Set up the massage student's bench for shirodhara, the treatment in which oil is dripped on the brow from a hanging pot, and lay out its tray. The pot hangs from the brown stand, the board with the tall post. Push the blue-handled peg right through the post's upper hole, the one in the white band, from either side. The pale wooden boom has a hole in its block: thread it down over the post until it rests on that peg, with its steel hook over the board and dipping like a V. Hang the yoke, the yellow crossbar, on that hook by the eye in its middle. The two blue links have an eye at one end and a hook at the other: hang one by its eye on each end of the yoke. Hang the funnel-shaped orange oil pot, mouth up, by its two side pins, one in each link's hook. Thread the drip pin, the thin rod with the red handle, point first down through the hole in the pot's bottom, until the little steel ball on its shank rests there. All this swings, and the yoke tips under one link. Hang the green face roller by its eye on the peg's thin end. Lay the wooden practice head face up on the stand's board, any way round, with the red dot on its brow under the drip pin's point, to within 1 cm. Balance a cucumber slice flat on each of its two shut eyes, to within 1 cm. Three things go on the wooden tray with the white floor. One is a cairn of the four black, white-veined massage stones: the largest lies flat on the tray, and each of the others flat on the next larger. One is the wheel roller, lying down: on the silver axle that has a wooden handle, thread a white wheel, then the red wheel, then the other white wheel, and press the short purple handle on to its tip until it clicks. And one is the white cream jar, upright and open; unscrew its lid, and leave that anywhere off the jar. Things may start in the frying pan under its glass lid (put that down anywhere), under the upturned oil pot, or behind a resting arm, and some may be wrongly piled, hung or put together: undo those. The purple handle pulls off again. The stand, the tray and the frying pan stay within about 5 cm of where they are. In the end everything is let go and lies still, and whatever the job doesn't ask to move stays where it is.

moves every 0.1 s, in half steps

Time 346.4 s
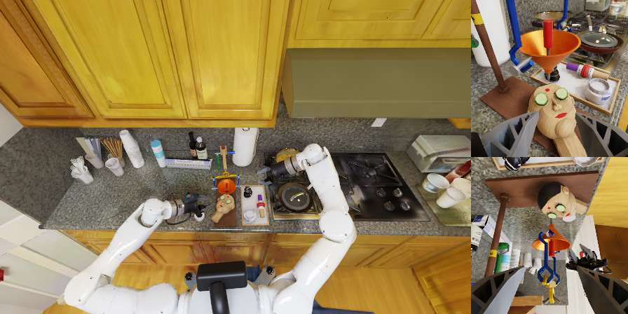C547 R530703405420560506492499400052e590662322 L470732388575550544551499414036e376702286

L491492496
L497494499
L502496499
L502496499
L502496499
L502496499
L502496499
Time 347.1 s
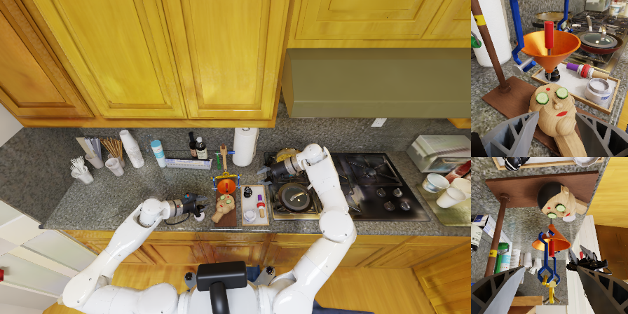C547 R530703405420560506492499400052e590662322 L469731388575550544551499414036e375701285

hold
hold
hold
hold
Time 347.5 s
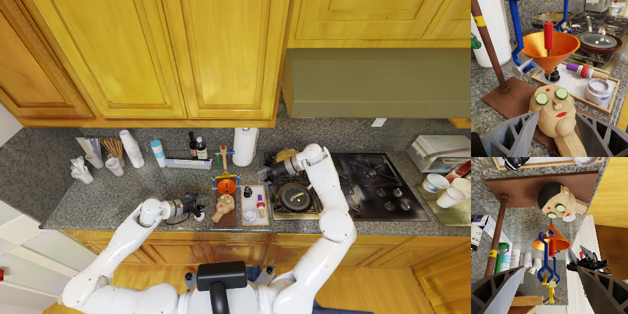C547 R530703405420560506492499400052e590662322 L469731388575549544551499414036e375701285

hold
hold
hold
hold
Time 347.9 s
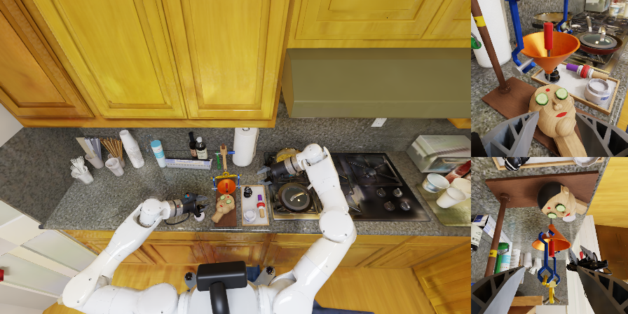C547 R530703405420560506492499400052e590662322 L469731388575549544551499414036e375701285

hold
hold
hold
hold
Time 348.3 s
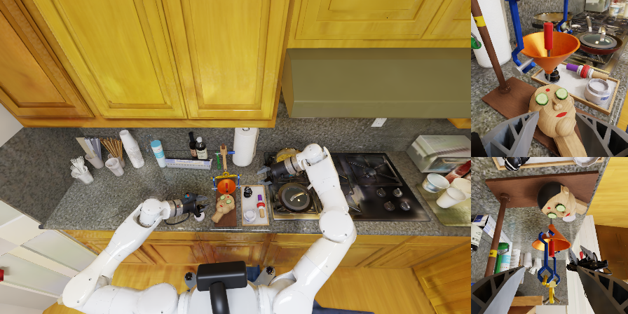C547 R530703405420560506492499400052e590662322 L469731388575549544551499414036e375701285

done
